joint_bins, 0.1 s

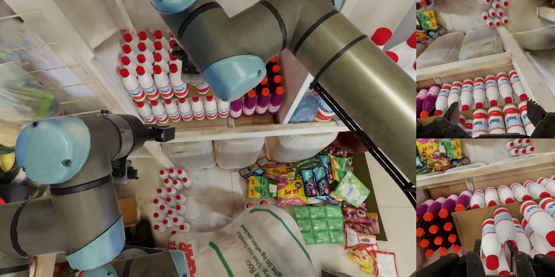R joints 130 -57 51 -100 -104 41, 551 186 764, 34 -1 -94, 2 100 -1, 34. L joints -75 -52 -130 -61 82 15, 374 308 738, 48 0 -88, 1 100 1, 87. Camera 167 103 1252, 35 11 -93, 12 -99 -7

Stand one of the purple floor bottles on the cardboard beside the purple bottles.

127 120 146 117 136 101 102 128 128 128 128 128 128 255
